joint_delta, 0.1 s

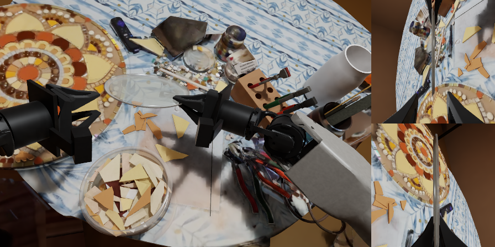R joints -2 -26 34 101 37 5 22, 528 15 144, 60 74 -32, 58 -13 80, 4. L joints 51 69 -90 -103 -7 -19 2, 520 178 176, 41 -80 -43, -58 14 -81, 32. Camera 278 165 629, 36 -28 -89, -23 -95 20

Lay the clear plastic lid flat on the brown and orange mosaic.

R497502501500498503502496 L500500500500500500500502
